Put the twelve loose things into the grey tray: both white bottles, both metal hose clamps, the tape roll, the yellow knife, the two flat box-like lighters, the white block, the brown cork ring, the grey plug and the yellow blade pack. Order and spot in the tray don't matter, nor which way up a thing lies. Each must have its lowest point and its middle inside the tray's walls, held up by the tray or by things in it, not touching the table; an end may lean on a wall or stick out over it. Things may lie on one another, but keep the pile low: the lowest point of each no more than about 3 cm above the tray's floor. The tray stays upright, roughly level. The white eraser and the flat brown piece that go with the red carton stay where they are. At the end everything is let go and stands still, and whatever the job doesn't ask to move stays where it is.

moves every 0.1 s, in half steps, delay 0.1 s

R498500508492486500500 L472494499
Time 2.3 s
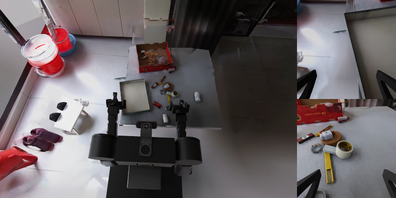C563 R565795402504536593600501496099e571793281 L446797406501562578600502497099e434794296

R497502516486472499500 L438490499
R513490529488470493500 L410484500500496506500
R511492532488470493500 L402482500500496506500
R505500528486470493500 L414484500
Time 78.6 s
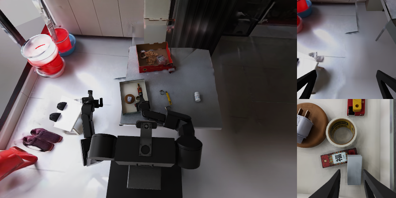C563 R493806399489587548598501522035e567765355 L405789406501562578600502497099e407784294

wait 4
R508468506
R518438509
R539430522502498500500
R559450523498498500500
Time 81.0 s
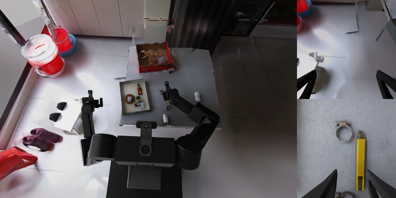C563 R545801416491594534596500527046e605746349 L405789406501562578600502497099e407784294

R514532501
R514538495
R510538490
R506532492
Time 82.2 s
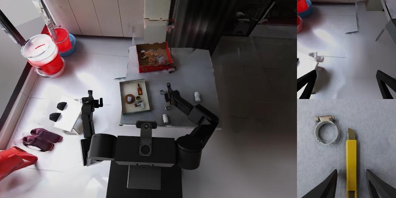C563 R549810418492594534597499526046e605749348 L405789406501562578600502497099e407784294

R498512490
R498512490
R498512490
R498508492
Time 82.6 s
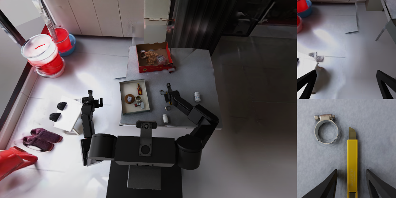C563 R548811417492594534597499526046e605749348 L405789406501562578600502497099e407784294

R500508492
R498508492
R500506494
R500506494
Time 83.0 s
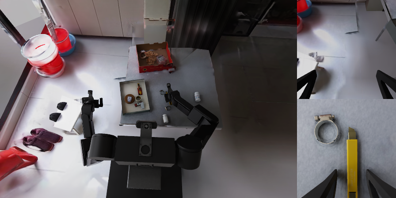C563 R548811417491594534597500525046e605749347 L405789406501562578600502497099e407784294

R500506494498500500460
R500506494498500500460
R496506494498500500469
R496506494498500500486
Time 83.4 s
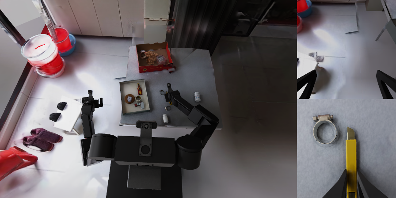C563 R549811418491594534597500525015e605749347 L405789406501562578600502497099e407784294

R496504494500498500487
R496506494500498500487
R496486494
R498466494
R480432493
R464402500
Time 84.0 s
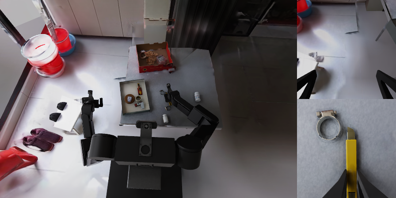C563 R547810415491595530597501524015e605749347 L405789406501562578600502497099e407784294

R471416513510498500490
R487446521510496500490
R499478512
R503482512
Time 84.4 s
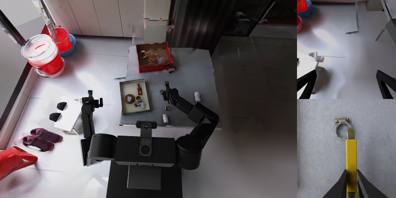C563 R544801414491595531597501525015e605746349 L405789406501562578600502497099e407784294

R505484512
R503484512
R504484510
R504488508
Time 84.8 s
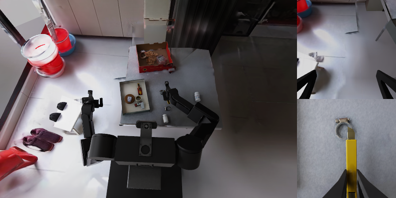C563 R544800414491595531597501525015e605746350 L405789406501562578600502497099e407784294

R502494504
R500496502
R500496502
hold
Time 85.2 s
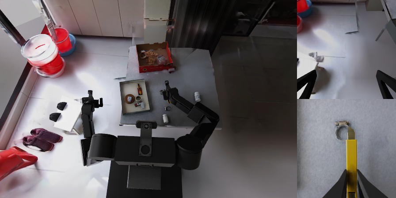C563 R544799415492594532597500525015e605745350 L405789406501562578600502497099e407784294

hold
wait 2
R476488493500494500490
R451474488500486500490
R429470485502480502490
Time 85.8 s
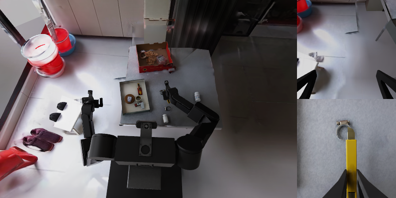C563 R542798414492595531596499527015e604745351 L405789406501562578600502497099e407784294

R419474486502478504490
R421488480500478502490
R425496481500480500490
R425498481500480502490
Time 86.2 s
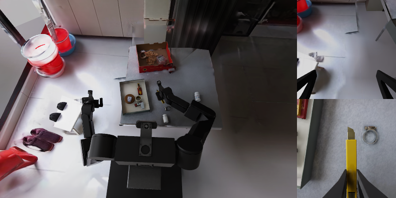C563 R528794411487594531592500540015e599744355 L405789406501562578600502497099e407784294

R423498481500478502490e461492530
R425500481500478500490e461488530
R427496483500478500490
R425500483500480502490
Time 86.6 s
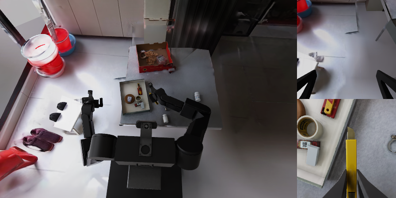C563 R514793407482594528585500553015e591743360 L405789406501562578600502497099e407784294

R429504483500482500490
R429502483500480500490
R429502487500482500490
R433504489498484500490
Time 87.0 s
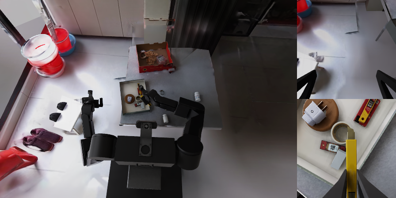C563 R499793403477594526575500566015e582744365 L405789406501562578600502497099e407784294

R431504487498482498490e447486524
R431504487500482498490e445484525
R431502489502480498490
R433510487498482500490
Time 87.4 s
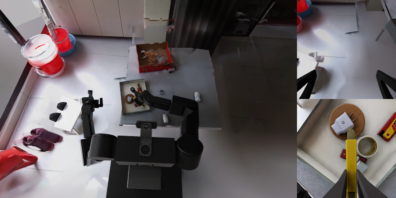C563 R485793400474594523565499576015e572742369 L405789406501562578600502497099e407784294

R435518487498484500490
R446534492498488498490
R458546494498490498490
R480540497
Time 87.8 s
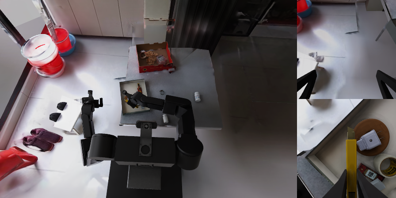C563 R473795397471594520554499584015e563742371 L405789406501562578600502497099e407784294

R498542498
R500548498
R500550492
R500542492
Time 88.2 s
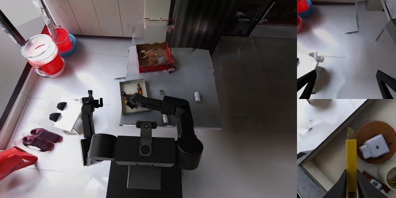C563 R471801398471594520554499584015e560744370 L405789406501562578600502497099e407784294

R498532494
R498530496
R498528494
R498530492
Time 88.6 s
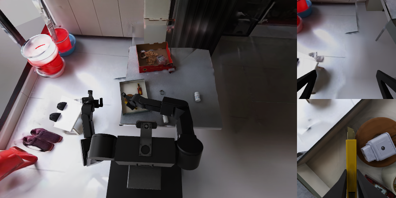C563 R471805398471594520554499584015e559746370 L405789406501562578600502497099e407784294

R498526492
R500524492
R498522492
R498520492496500500515
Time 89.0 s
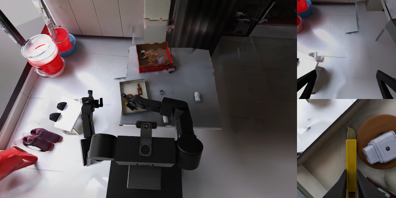C563 R471807398471594520554499584015e559746369 L405789406501562578600502497099e407784294

R500518492496500500515
R502516494496502500512
R502516492
R502516492
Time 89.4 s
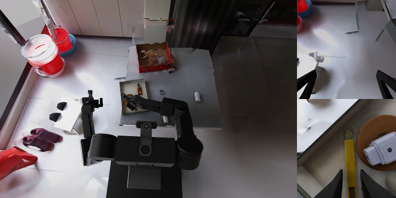C563 R471808398471594520553499585028e559747369 L405789406501562578600502497099e407784294

R502516492
R500510496
hold
hold
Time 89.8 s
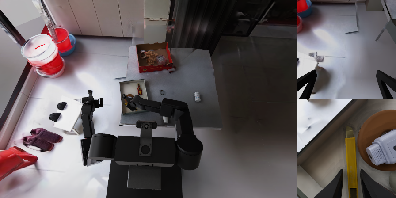C563 R471810397471594519554500584028e558748368 L405789406501562578600502497099e407784294

hold
hold
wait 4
R504464502
R508430506
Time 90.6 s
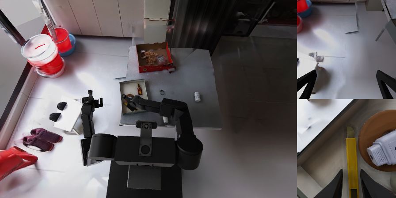C563 R471810397472594518554501584028e559747369 L405789406501562578600502497099e407784294

R520414509504490502500
R541410520508486504500
R569442519506486502500
R576466509504484502500
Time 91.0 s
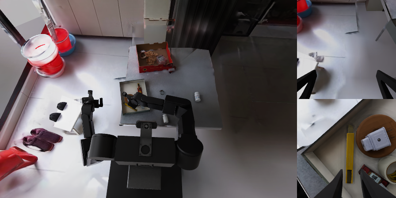C563 R476798396471594515548501588028e565742370 L405789406501562578600502497099e407784294

R574480505504482500508
R568482503504482502508
R570486505504482500512e567482485
R576490507504482500509
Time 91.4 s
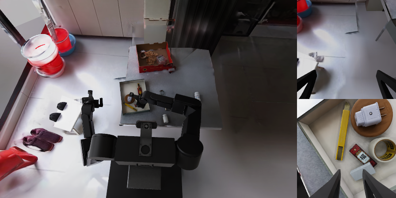C563 R489797395468594510535502594037e579738368 L405789406501562578600502497099e407784294

R577490511504484502512
R579492510504484500509
R579490512504482498512
R579488512504482498508
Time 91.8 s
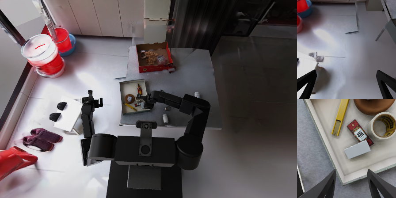C563 R503797394466594505520502598052e591735365 L405789406501562578600502497099e407784294

R583496510504484498512
R587500510504484496509e551480476
R589500514504486496505e547480476
R581498516502488500500
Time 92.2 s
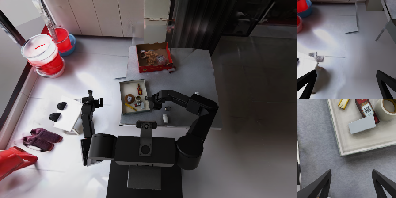C563 R516798392465594500504502600065e600731361 L405789406501562578600502497099e407784294

R583496518504486498500
R585494520506486496500
R587494520506486496500
R587500514504486496500
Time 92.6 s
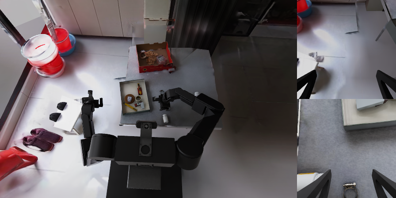C563 R530798393464593495489501599065e606727357 L405789406501562578600502497099e407784294

R581512514504488496500
R569520515504490498500
R545514512e511510487
R523518513e504518492
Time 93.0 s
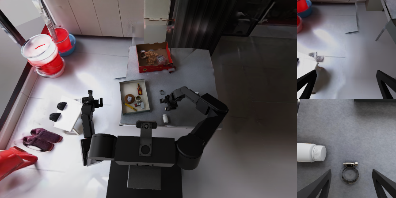C563 R542802394466594492478500598065e610726355 L405789406501562578600502497099e407784294

R510528506
R510530502
R504522504
R498514506
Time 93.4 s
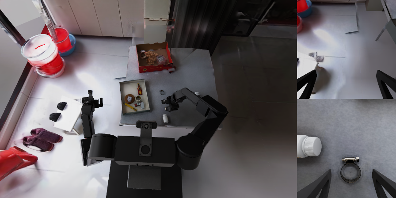C563 R545808394467594493480500598065e610729354 L405789406501562578600502497099e407784294

R498512504500498500500
R500510504
R502510508
R502508506
